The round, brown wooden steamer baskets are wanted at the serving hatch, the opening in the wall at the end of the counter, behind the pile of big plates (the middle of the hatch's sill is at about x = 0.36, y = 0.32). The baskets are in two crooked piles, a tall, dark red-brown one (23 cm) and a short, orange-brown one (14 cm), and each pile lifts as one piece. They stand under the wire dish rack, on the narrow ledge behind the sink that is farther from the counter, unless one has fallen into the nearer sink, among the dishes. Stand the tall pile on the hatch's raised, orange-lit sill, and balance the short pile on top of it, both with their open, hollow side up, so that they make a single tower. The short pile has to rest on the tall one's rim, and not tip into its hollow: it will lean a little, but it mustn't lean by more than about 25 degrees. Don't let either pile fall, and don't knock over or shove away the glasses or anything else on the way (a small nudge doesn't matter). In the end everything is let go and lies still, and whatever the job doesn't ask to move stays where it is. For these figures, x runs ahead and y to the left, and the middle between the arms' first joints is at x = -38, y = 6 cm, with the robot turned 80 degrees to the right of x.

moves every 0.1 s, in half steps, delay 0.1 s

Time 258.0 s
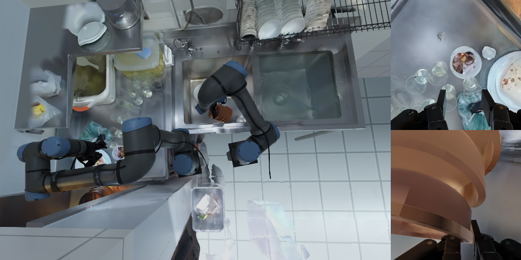C579 R502883337507582443527443422014 L354737263498600500430498429043

R527470497514494537490
R529470496514496539490
R530470498516496540490
R533470497514496539490
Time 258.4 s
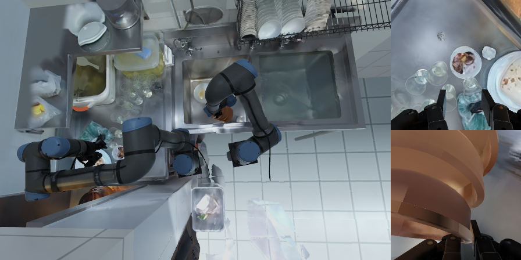C579 R507878336489586450541458419013 L354737263498600500430498429043

R520480499510496525490
R508490501505498510490
hold
hold
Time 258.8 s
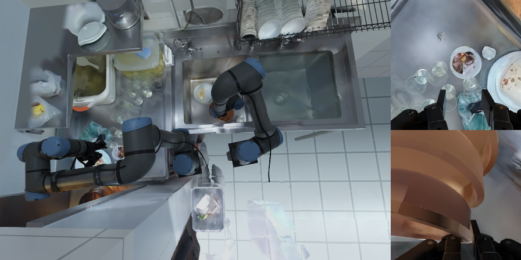C579 R510875336478586455547469418013 L354737263498600500430498429043

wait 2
R498488499502500505490
R498478499503502510490
R497458501507502515490
R499446502510504519490
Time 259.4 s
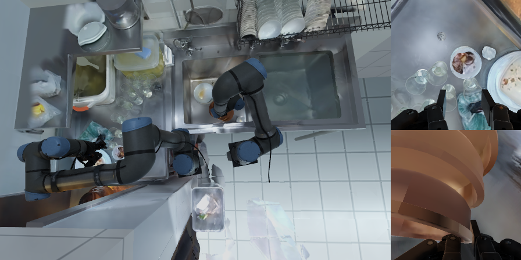C579 R510873336474586456548472417013 L354737263498600500430498429043

R497428501512504521490
R497420503511504523490
R492406504511504523490
R493400502512504521490
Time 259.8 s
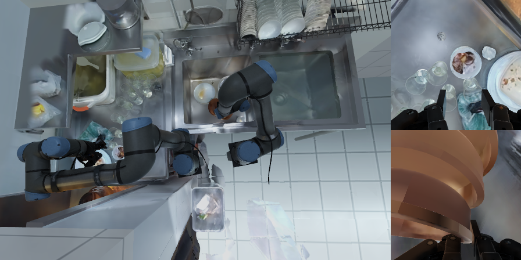C579 R509860336462585462549484414013 L354737263498600500430498429043

R489394502512504521490
R489392502512504521490
R484392503511504523490
R483390500512504521490
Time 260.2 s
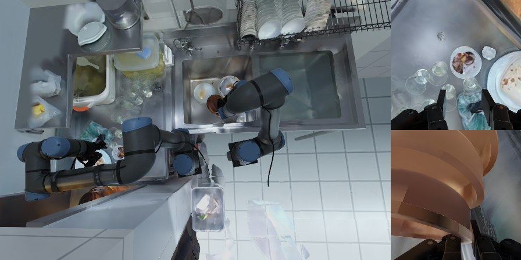C579 R507841337450581470548496412013 L354737263498600500430498429043

R477390500512504521490
R474390501512504521490
R470390502511504523490
R468392501512504521490
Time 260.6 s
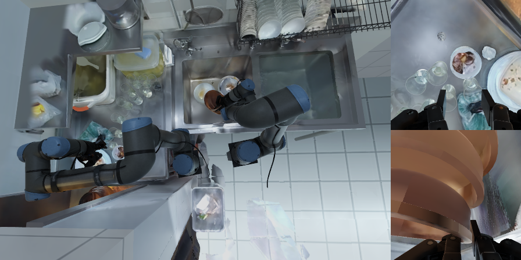C579 R503821337439575477545509411013 L354737263498600500430498429043

R462390499509502516490
R458390500507502511490
R453390502502500507490
R449390501
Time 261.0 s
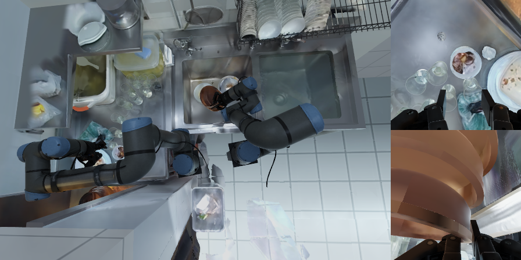C579 R496801337431570481542518411013 L354737263498600500430498429043

R446396502
R447402500
R451418501
R455426501
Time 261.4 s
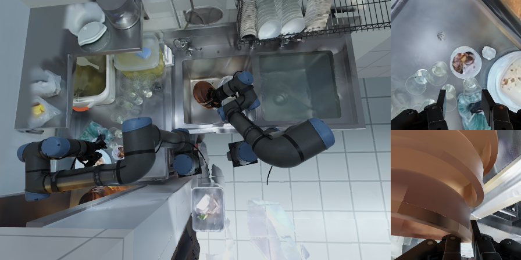C579 R487783337431570481542518411013 L354737263498600500430498429043

R463442502
R468450501
R481474500
R491488501
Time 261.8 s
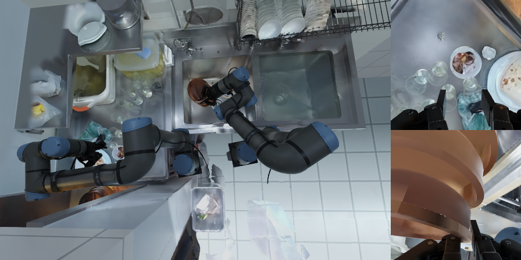C579 R481773337431570481542518411013 L354737263498600500430498429043

hold
hold
R484498503501494498490
R440498508501480498490
R377500511503462499490
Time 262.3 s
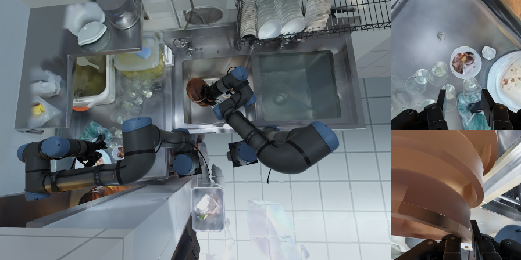C579 R478772337432570480544518412013 L354737263498600500430498429043

R316508504503444499490
R272522484501432498490
R250542455500426500490
R252560428499428502490
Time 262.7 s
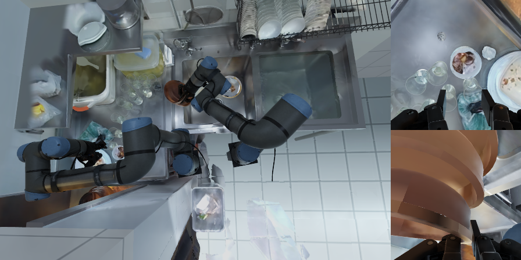C579 R445774336443571458572518433013 L354737263498600500430498429043

R277570410499434502490
R322564409497446501490
R388548432498466499490
R450522467500484500490
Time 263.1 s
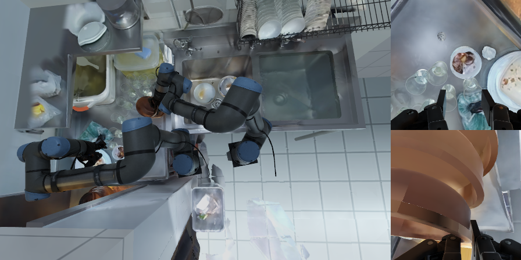C579 R407785321463570439592518465013 L354737263498600500430498429043

R487506493
hold
hold
hold
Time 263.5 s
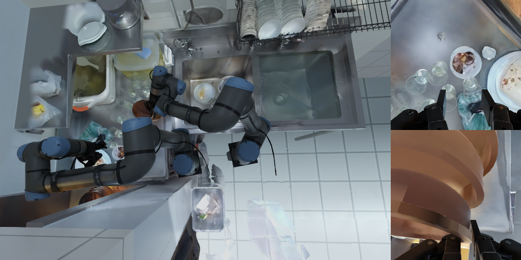C579 R404787319466570438593518469013 L354737263498600500430498429043

R500504500
R500504500
R500506500
R500506500
R500508500
R501508498
R501508498
R503508499
